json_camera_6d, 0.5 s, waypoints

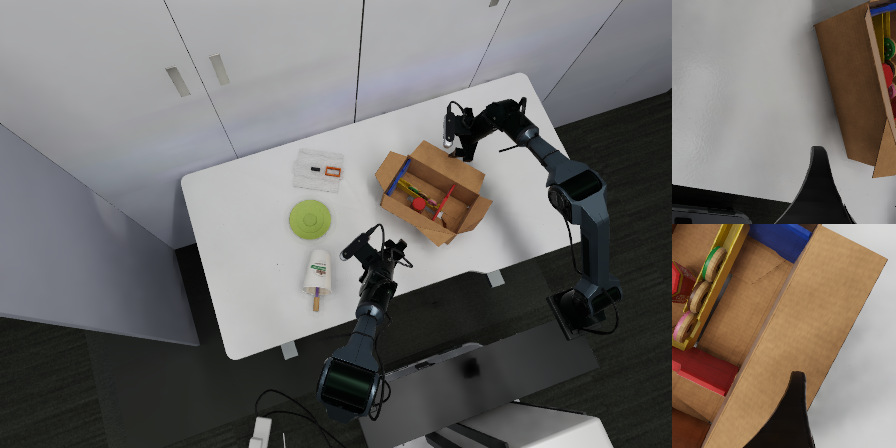R 326 -224 1367, -29 17 94, 3 -98 19, 65. L 121 71 1239, 15 -29 95, 67 -68 -31, 49. Camera 1455, 0 -28 -96
{"right": {"position": [0.326, -0.224, 1.367], "rotation": [-0.955, -0.087, -0.283, 0.035, -0.982, 0.186], "gripper": 0.065}, "left": {"position": [0.121, 0.071, 1.239], "rotation": [-0.728, -0.679, -0.091, 0.669, -0.675, -0.311], "gripper": 0.049}}

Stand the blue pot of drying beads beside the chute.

{"right": {"position": [0.432, -0.293, 1.452], "rotation": [-0.717, -0.638, -0.281, 0.614, -0.769, 0.178], "gripper": 0.066}, "left": {"position": [0.121, 0.071, 1.240], "rotation": [-0.729, -0.678, -0.091, 0.668, -0.676, -0.312], "gripper": 0.050}}
